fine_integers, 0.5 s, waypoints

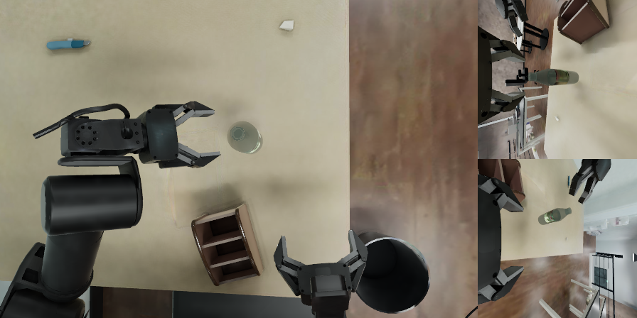R 356 -231 192, 79 10 -60, 12 -99 -1, 107. L 521 -51 235, 11 -73 -67, 99 15 0, 65. Camera 458 -196 845, 3 15 -99, 1 -99 -15
35562,-23121,19202,-27480,-1618,-13772,10660,52051,-5083,23496,15802,18299,-6982,6550

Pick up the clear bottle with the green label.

35562,-23121,19202,-27480,-1618,-13772,10660,52428,-9038,20457,17081,19702,-5585,6422
